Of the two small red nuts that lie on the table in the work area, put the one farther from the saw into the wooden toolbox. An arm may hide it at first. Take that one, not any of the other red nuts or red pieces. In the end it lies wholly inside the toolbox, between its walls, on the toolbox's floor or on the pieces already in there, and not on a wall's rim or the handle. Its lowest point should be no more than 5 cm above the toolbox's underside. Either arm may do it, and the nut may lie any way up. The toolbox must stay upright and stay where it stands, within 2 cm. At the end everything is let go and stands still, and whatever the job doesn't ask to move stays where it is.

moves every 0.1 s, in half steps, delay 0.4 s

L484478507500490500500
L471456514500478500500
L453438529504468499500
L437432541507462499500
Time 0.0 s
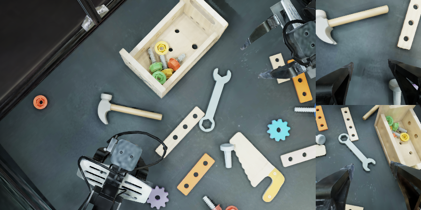C587 R546655280432566466446488583060 L481680231515588546592505461059

L427440545507458499500
L427448545507456499500
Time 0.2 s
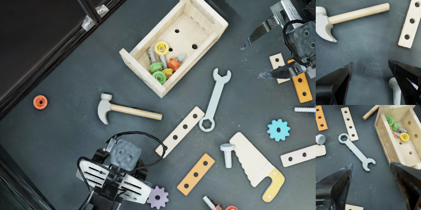C587 R546655280433566466446488583060 L480679230512589544594504466059

L424458545507456499500
L424464545506458500500
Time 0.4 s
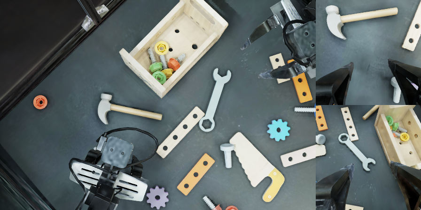C587 R546655280433566466446488583060 L475674233507588546597505476059

L421472545506458500500
L423480544504458499500
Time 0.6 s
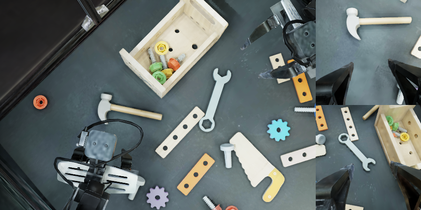C587 R546655280433566466446488583060 L470672235503588547599505486059

L423488544504458499500
L420492544504458501500
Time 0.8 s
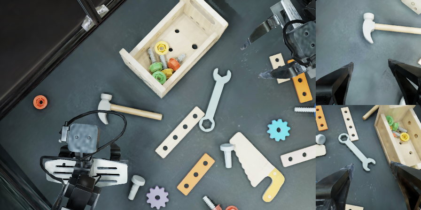C587 R546655280433566466446488583060 L462668239495588548600504502059

L423496544504460501500
L429500541504466501500
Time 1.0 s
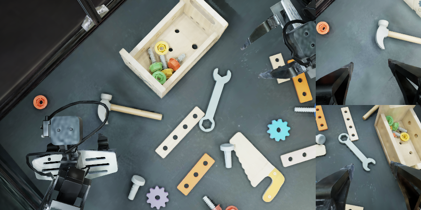C587 R546655280433566466446488583060 L458668242490587548599504512059

L440500533504472501500
L451504527503478500500
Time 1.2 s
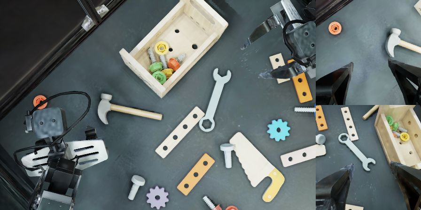C587 R546655280433566466446488583060 L451668245485587546597504525059

L461506523503482500500
L466504522504484501500
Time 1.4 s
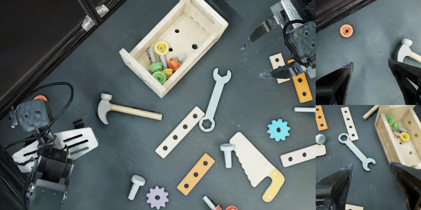C587 R546655280433566466446488583060 L444669248478587544592504538059

L471502519504488501500
L476500518506490500500
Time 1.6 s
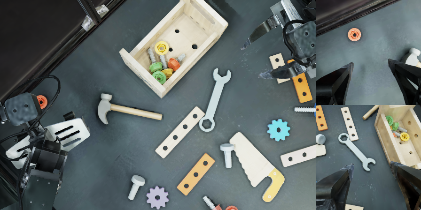C587 R546655280433566466446488583060 L441670250475587543590504543059

L476498515506492500500
L479496515504492501500
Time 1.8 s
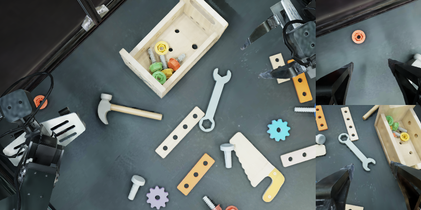C587 R546655280433566466446488583060 L438671251473587541588504548059

L479498515504492501500
L479498515504492501500
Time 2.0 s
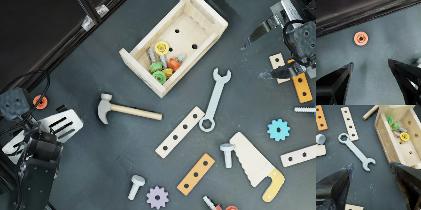C587 R546655280433566466446488583060 L437673251472587540586504551059

L481492512503494500500
L487488513
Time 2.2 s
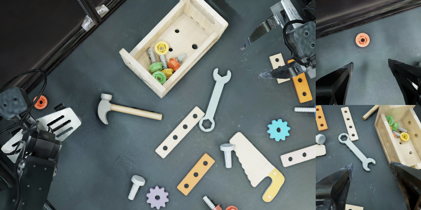C587 R546655280433566466446488583060 L435674252471587540585504552059

L490486510
L491488508
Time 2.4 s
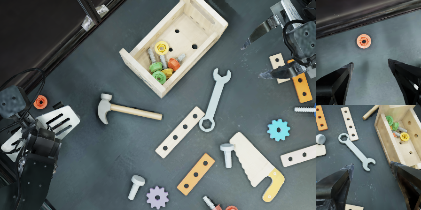C587 R546655280433566466446488583060 L435674252470587539584504554059

L490488507
L493490507
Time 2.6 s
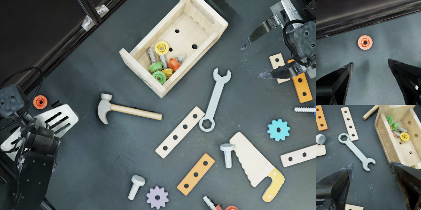C587 R546655280433566466446488583060 L434675253470587539583504555059

L496492504
L499494501
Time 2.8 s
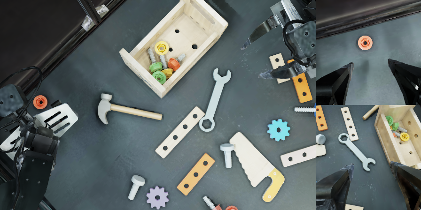C587 R546655280433566466446488583060 L434675253470587539583504555059

L499494501
hold
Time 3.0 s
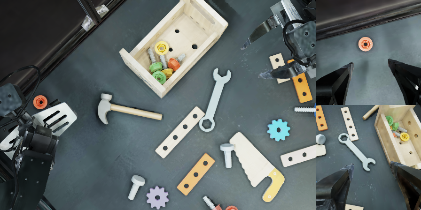C587 R546655280433566466446488583060 L433674254470587539583504556059

L500496503
L499496501
